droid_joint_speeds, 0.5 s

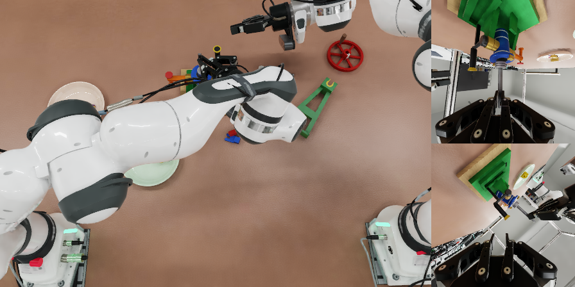R joints 10 44 14 -91 85 114 89, 602 -45 199, -13 97 -19, -76 3 65, 31. L joints -73 48 5 -78 64 81 45, 468 54 230, 70 68 -20, -70 71 -7, 11. Camera -66 13 1039, 33 1 -94, -2 -100 -2

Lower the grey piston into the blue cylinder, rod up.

[0.00, 0.00, 0.00, 0.00, 0.00, 0.00, 0.00, 0.66, -0.05, 0.02, 0.00, -0.05, 0.06, -0.05, -0.16, 1.00]
